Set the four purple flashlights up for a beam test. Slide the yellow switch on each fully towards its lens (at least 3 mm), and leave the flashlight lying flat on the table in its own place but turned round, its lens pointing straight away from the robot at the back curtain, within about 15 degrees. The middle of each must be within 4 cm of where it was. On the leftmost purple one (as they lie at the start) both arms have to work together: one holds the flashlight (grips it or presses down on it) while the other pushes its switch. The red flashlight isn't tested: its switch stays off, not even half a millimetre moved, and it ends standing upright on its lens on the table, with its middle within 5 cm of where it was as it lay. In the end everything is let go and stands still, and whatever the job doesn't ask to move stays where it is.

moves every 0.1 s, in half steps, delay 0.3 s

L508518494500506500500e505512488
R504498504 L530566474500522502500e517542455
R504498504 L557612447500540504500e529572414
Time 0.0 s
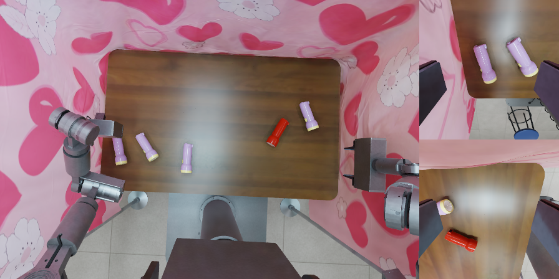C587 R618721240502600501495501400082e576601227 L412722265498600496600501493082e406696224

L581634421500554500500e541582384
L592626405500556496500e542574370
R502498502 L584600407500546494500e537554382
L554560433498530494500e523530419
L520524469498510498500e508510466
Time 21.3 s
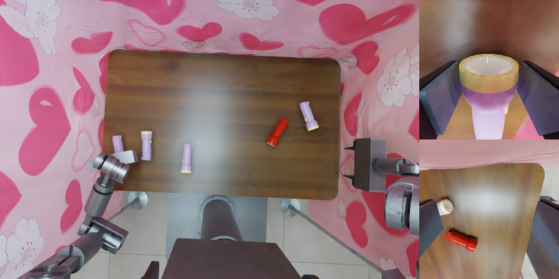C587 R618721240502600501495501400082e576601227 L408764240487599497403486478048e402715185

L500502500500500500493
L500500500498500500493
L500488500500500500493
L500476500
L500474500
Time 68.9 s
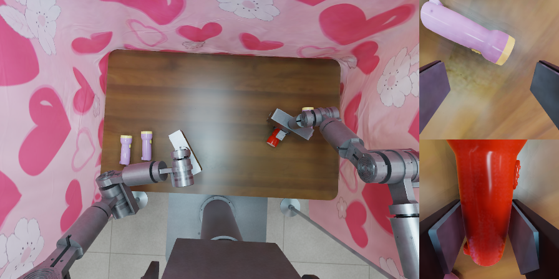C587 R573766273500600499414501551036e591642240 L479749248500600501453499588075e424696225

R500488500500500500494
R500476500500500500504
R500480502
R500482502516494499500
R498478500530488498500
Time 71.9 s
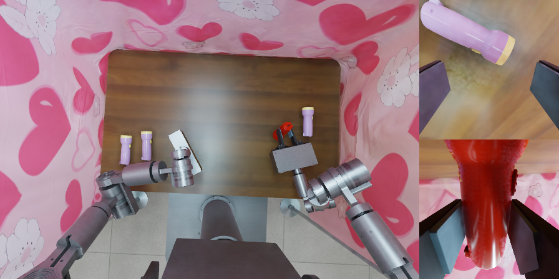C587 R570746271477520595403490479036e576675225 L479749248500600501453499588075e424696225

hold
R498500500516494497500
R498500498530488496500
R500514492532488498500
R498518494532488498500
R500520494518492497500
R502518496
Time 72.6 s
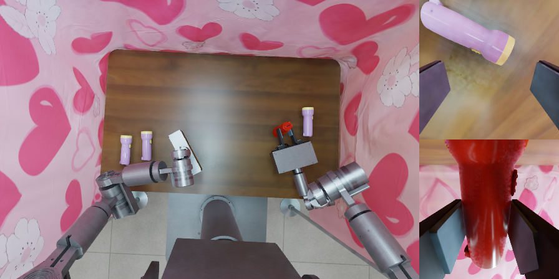C587 R569745272472505596404495472036e578681221 L479749248500600501453499588075e424696225

R500512496e489510483
R500508498e485508485
R494506498500498500528
R498502500500500500528
R500500500500500500517
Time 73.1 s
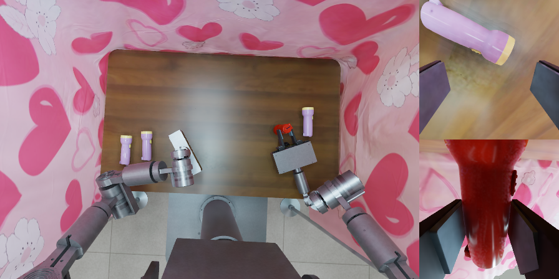C587 R570749272468495595405501468036e582691214 L479749248500600501453499588075e424696225

hold
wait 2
R503492490
R505486482
R507484480
R505488486
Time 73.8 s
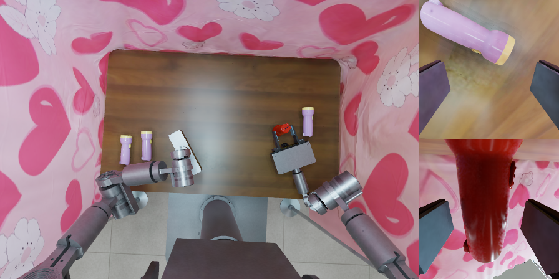C587 R570749271467495594406501467063e582692213 L479749248500600501453499588075e424696225

R505488484
R507486480
R507484480
R505488486e486494497
R505490484e486496497
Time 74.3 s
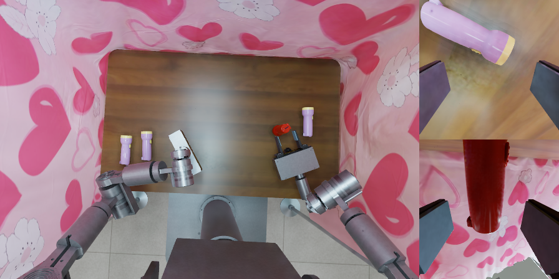C587 R572745266467495594405501467063e580690214 L479749248500600501453499588075e424696225

R505486478
R507484478
R505488486
R502484496
R500476500
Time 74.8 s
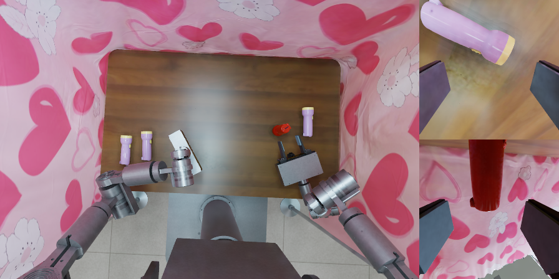C587 R573742261467495594405501467063e578689214 L479749248500600501453499588075e424696225

R500472500
R500470500
R500482500
R500494500
hold
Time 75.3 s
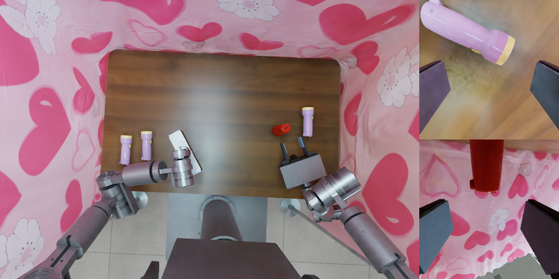C587 R574736260468495594405501468063e577686216 L479749248500600501453499588075e424696225

hold
hold
hold
hold
hold
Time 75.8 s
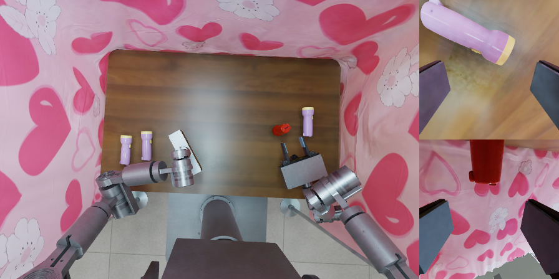C587 R574734260468495594405501468063e577685217 L479749248500600501453499588075e424696225

hold
hold
hold
hold
hold
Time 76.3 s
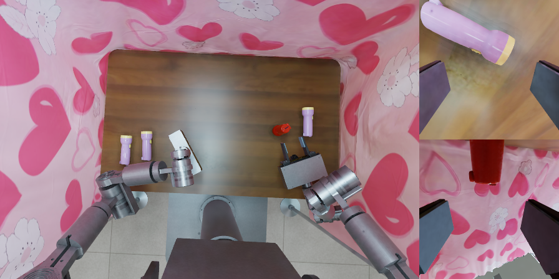C587 R574734260468495594405501468063e577685217 L479749248500600501453499588075e424696225

hold
hold
hold
hold
hold
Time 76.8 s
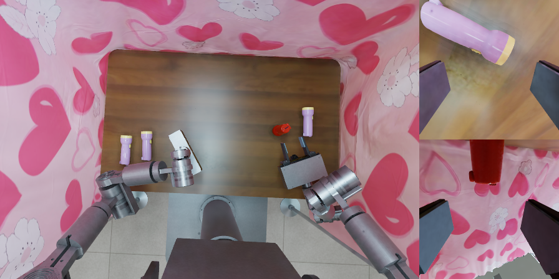C587 R574734260468495594405501468063e577685217 L479749248500600501453499588075e424696225

done
